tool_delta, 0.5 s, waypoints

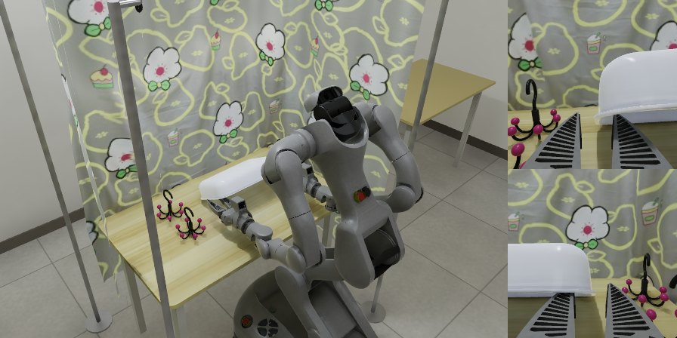R 114 1175 1711, -64 9 76, 76 0 64, 49. L -169 1200 1517, -62 7 78, 79 5 62, 47. Camera 1286, 0 56 83, 100 0 0

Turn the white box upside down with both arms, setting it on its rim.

R450501479499478500501 L474504441503475494503
